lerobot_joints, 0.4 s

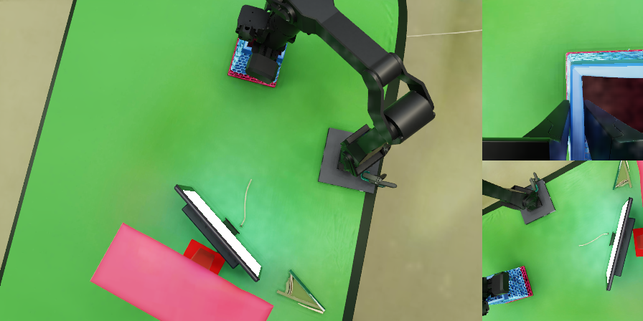R joints -41 94 74 -60 -20 -34, 286 -175 140, 35 15 -93, -6 -98 -18, 8. Camera 253 146 1005, 2 -9 -100, -98 -21 0
{"j1.pos": -41.3, "j2.pos": 94.2, "j3.pos": 74.0, "j4.pos": -59.7, "j5.pos": -19.7, "j6.pos": -34.4, "grip.pos": 9}

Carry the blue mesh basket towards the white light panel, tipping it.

{"j1.pos": -39.7, "j2.pos": 93.0, "j3.pos": 76.2, "j4.pos": -60.8, "j5.pos": -18.1, "j6.pos": -34.5, "grip.pos": 0}
